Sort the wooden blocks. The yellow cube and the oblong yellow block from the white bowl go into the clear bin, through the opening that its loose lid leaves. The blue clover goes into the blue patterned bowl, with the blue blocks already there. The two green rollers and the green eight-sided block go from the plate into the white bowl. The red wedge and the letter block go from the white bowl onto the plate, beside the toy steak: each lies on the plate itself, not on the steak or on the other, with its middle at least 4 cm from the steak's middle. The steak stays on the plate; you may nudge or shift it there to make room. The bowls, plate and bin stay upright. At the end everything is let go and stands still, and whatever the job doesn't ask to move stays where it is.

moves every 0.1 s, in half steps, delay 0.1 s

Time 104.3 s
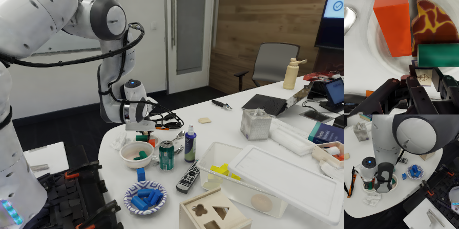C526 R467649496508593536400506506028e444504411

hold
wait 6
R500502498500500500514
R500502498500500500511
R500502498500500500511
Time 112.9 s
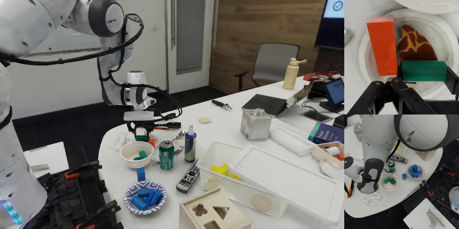C526 R462650488502600499400502500060e443500411

R499498496500500500460
R499498496
R499498496
R499498496
hold
R497484496
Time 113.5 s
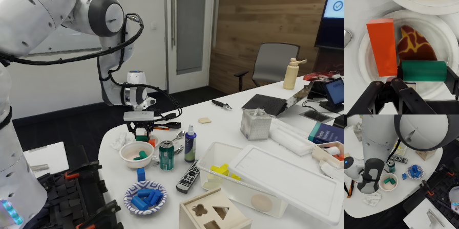C526 R462650488502600499400502500060e443500410

R497470494
R497442496
R498418498
R497396492500520502490
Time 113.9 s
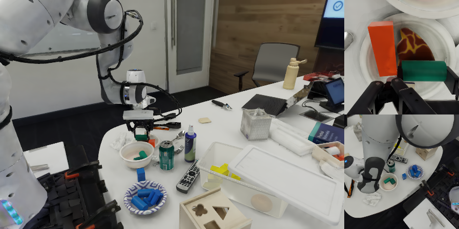C526 R462647487502600500400502500060e442497409

R491382481498542502490
R486394466499570504490
R480410453499590506490
R477434441497602507490
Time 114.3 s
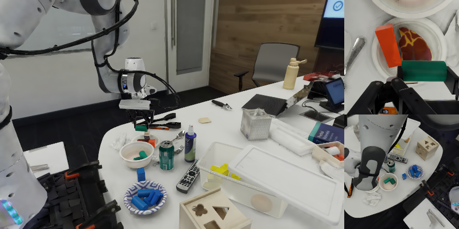C526 R462633486503600501402502522060e440486405

R477452437499608504490
R475468439498612502490
R476476443502614502490
R476482445502614502490
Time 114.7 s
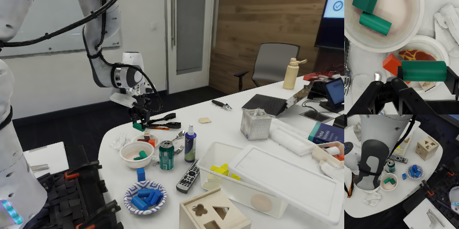C526 R461627476501600498428502569060e434477402

R479486447504614501490
R478492445504612501490
R478494445504612501490
R477504441502604500490
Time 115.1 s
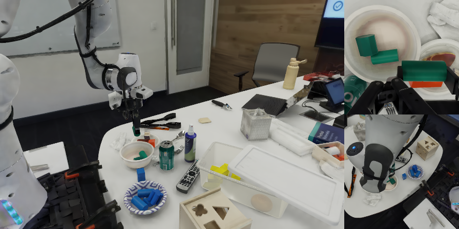C526 R459627466500600499478501598060e428472401

R477510441502598500490
R478522445502566500490
R479532451504538501490
R484532466504518501490
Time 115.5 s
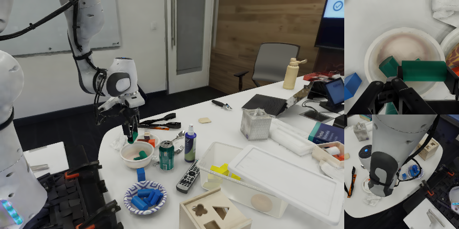C526 R456630455501600498522501598060e423471401

R489532482502508502490
R492524501
R495518515
R498514523
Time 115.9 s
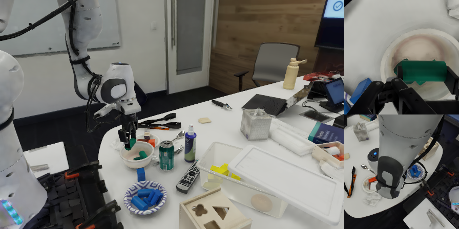C526 R455633448501600498526502596060e423471402

R496512525
R498510523
R501510518
R504508511
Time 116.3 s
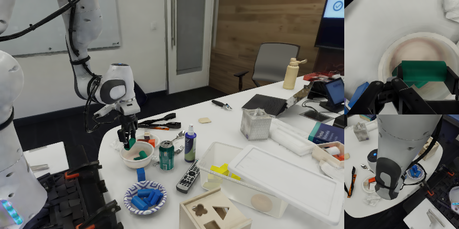C526 R454634450500600499528501596060e424472402

R505504505
hold
hold
R498496498
